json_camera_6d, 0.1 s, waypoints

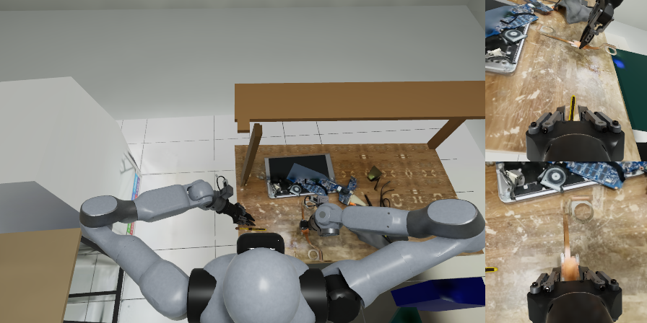R 270 288 1234, -6 34 94, 100 8 4, 33. L 46 264 1238, 70 49 52, 8 67 -74, 24. Camera 1254, -1 -51 -86
{"right": {"position": [0.270, 0.288, 1.234], "rotation": [0.064, -0.935, 0.348, 0.996, 0.081, 0.036], "gripper": 0.033}, "left": {"position": [0.046, 0.264, 1.238], "rotation": [0.711, -0.560, -0.426, 0.082, 0.667, -0.741], "gripper": 0.024}}

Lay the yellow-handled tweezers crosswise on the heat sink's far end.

{"right": {"position": [0.272, 0.291, 1.238], "rotation": [0.048, -0.932, 0.360, 0.999, 0.051, -0.001], "gripper": 0.000}, "left": {"position": [0.041, 0.269, 1.240], "rotation": [0.745, -0.485, -0.458, 0.052, 0.727, -0.685], "gripper": 0.025}}
